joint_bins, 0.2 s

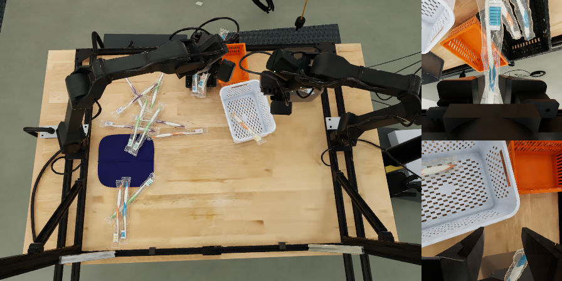R joints -22 74 63 -55 9 -23, 135 -196 174, 32 31 -90, 95 -6 31, 31. L joints 19 121 108 -45 -23 -37, 233 -14 165, 52 -33 -79, 48 88 -5, 18. Camera -270 3 1027, 26 -1 -96, -3 -100 0

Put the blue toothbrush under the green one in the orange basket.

149 165 162 123 128 146 102 138 155 149 150 126 94 0
